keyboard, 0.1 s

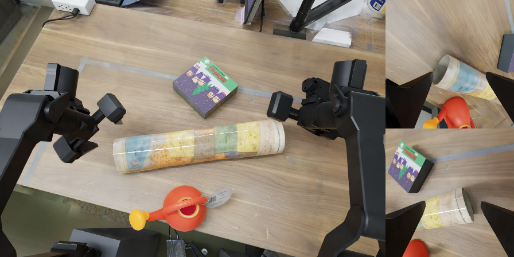R 238 611 266, -27 89 36, 92 35 -19, 86. L -230 615 225, 24 95 18, 75 -30 59, 86. Camera 765, -1 93 36, 100 1 0

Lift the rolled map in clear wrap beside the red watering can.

R> a2 f15 w6 L> d3 f17 w2
